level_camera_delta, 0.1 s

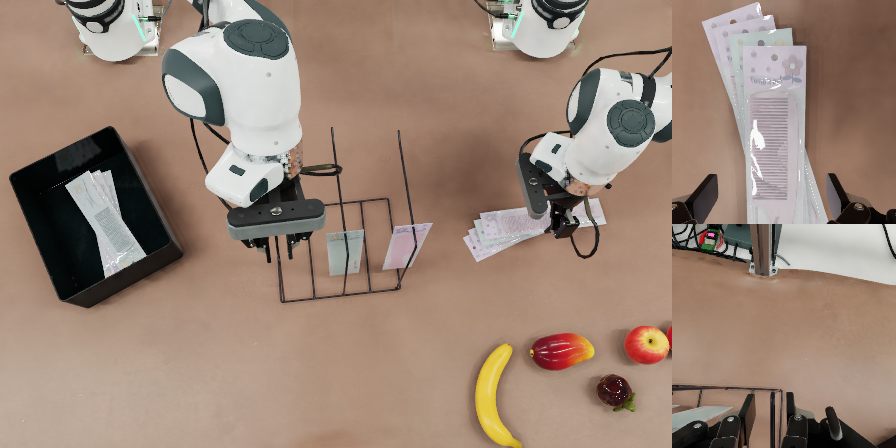R -96 753 225, -2 91 -42, -98 -10 -17, 30. L 426 991 384, 0 100 -1, -13 1 99, 89. Camera 1052, -1 94 34, 100 1 0

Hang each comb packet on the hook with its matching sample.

R499514494499499498499 L506525500501501500501
